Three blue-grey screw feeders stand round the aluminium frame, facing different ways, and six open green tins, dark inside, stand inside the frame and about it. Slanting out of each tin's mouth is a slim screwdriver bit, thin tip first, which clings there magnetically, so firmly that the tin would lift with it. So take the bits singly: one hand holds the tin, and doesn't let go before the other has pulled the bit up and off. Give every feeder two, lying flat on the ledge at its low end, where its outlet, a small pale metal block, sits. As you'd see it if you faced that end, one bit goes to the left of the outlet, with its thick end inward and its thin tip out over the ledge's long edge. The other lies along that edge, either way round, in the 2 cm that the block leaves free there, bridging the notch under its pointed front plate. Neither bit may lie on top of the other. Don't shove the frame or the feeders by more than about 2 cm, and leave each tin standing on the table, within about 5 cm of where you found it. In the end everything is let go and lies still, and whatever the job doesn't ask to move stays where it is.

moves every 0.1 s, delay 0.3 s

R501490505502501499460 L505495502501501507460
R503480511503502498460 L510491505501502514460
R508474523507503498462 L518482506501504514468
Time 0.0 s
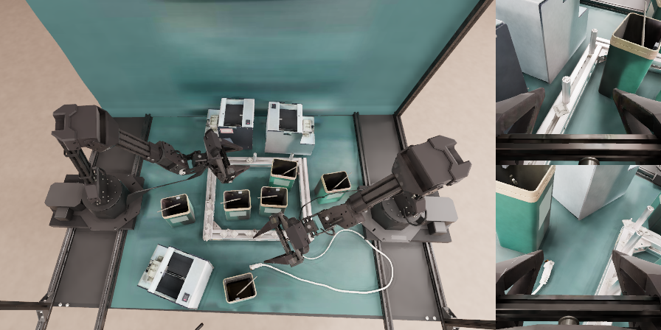C564 R511721291413539469459480589070 L502718367590531530534492406069

R512475532510504497482 L524476507500504512487
R512480534510505497493 L523477507500504509500
R515485535510505496500 L527476507499505508500
R518489536510505494500 L531474508499506508500
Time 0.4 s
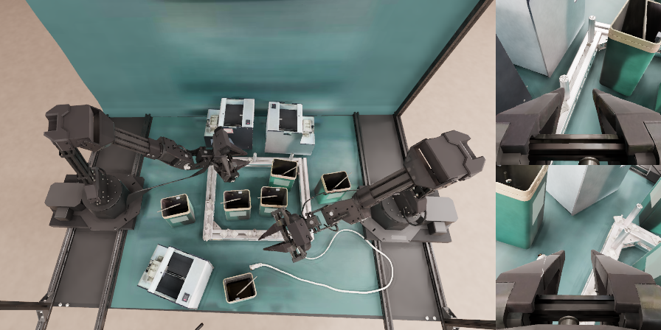C564 R513717295415544473459475588023 L505718367584546527530499405027

R518491535510504494500 L532476509500506508500
R519493536510504493500 L532479508499507508500
R521495536511504492500 L534478507499509507500
R521495534510504493500 L533478507497508506500
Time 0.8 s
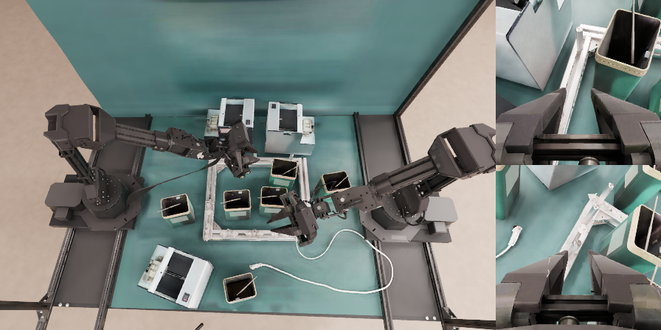C564 R519713307417553484462466586019 L514713366579558519522502403025

R522494533510504492500 L531477505497508506500
R523493534510503491500 L528476504498509506500
R521494531509503491500 L524477503499509505500
R521492531507503490500 L520476502499510504500
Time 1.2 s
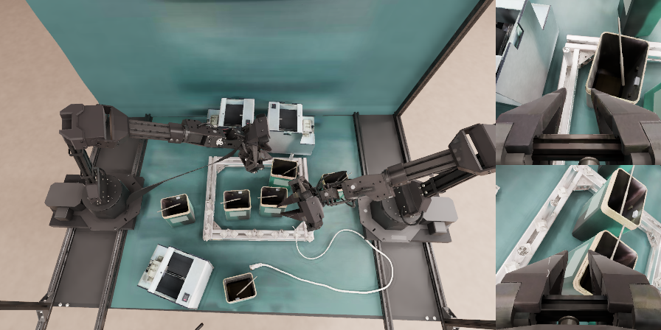C564 R527712319422563495461459583019 L524710365573567510510503401025

R522490532507503489500 L517476501499511503500
R520487531506503490500 L514476501499510503500
R516480531505503490500 L511482501499508502500
R515476530505502490500 L508488501499507501500
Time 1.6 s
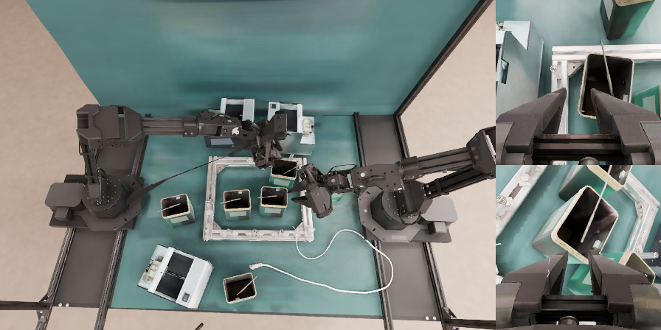C564 R536711330431572505457454578019 L532706363567574499496502400025

R514474530504503491500 L506490502499507500500
R507481519502502495500 L505488504500504499500
R505482516501501496500 L504487507
R504482515501500496500 L504486507500499497500
